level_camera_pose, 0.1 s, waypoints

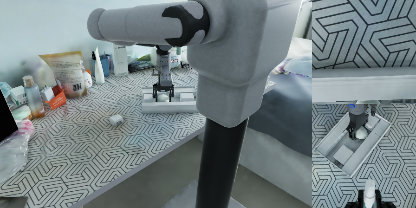R 185 378 1162, -44 83 -35, -63 0 78, 16. L 34 589 1000, 1 100 0, -100 1 -5, 51. Camera 613, 0 52 85, 100 0 0
R546595541456583465437500578016 L508647500501600500400501495051

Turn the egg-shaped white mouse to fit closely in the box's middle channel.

R546595541456583465437500578001 L507647500501600501400501495057
